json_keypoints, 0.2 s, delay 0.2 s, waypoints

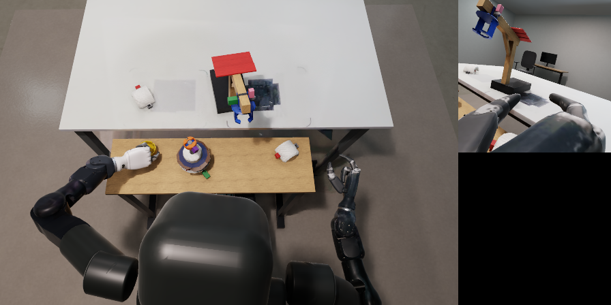R 380 -377 146, 77 62 14, 58 -78 22, 34, tips -1 87 169, 6 141 174, -6 102 117, -26 105 118, -44 107 116. L 459 310 -55, 71 -5 -70, -7 -100 0, 82, tips -7 58 180, -6 156 187, 9 98 122, 27 101 123, 45 104 119. Camera 12 -37 1085, 37 1 -93, 4 -100 0
{"right": {"points": [287.3, -450.6, 128.3, 364.7, -355.8, 139.6, 395.8, -397.7, 151.5], "thumb": [-1.4, 86.8, 168.9], "index": [5.9, 141.2, 174.0], "middle": [-6.4, 102.4, 117.5], "ring": [-26.0, 104.9, 117.8], "little": [-44.1, 107.3, 116.1]}, "left": {"points": [373.6, 315.9, 29.4, 455.5, 259.1, -54.6, 462.7, 360.8, -54.6], "thumb": [-6.6, 57.6, 180.4], "index": [-5.6, 156.0, 187.2], "middle": [9.4, 98.2, 121.7], "ring": [26.6, 101.1, 123.5], "little": [44.6, 104.2, 119.4]}}

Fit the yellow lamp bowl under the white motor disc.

{"right": {"points": [288.1, -451.7, 128.7, 363.6, -354.2, 138.6, 398.7, -401.4, 152.2], "thumb": [-1.5, 87.7, 168.7], "index": [5.9, 140.3, 173.8], "ring": [-26.0, 104.9, 117.6], "little": [-44.1, 107.3, 116.0]}, "left": {"points": [381.9, 315.0, 19.5, 463.1, 254.9, -64.5, 471.3, 361.7, -64.8], "thumb": [-6.6, 58.7, 180.6], "index": [-5.5, 154.9, 187.4]}}
